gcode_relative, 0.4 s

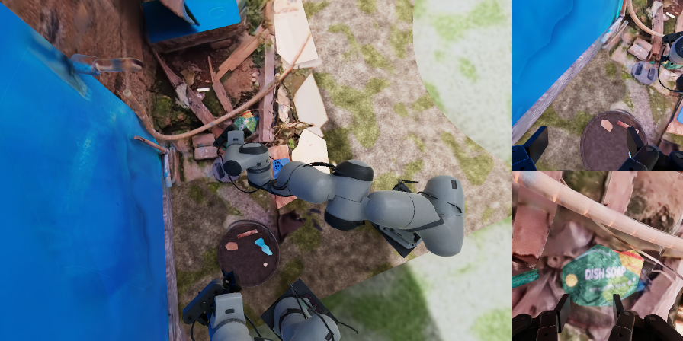R 720 -62 47, 39 -43 -81, -4 -89 45, 52. L 343 363 502, 47 -2 -88, 2 -100 3, 88. Camera 415 130 1429, 10 -9 -99, -67 -74 0

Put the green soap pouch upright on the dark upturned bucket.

T1 G91 G1 X3.5 Y-4.2 Z-2.6 A-0.3 B-0.2 C-0.6 S51.9
